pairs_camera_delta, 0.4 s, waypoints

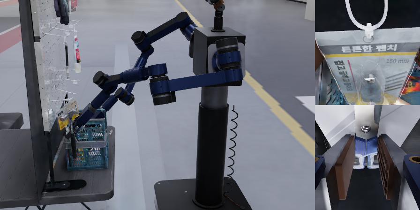R -438 166 2140, -68 73 9, 25 35 -90, 19. L -435 140 1785, -69 69 24, -7 -38 92, 70. Base. Camera 919, 0 -94 -34

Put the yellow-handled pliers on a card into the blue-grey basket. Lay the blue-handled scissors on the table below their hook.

R: position x=+1 y=+3 z=+0 rotation rx=-0.6 ry=+0.5 rz=+0.0 grip=-12 | L: position x=-1 y=+2 z=+1 grip=-11 | base forward=+0 left=+0 turn_left=+0.0
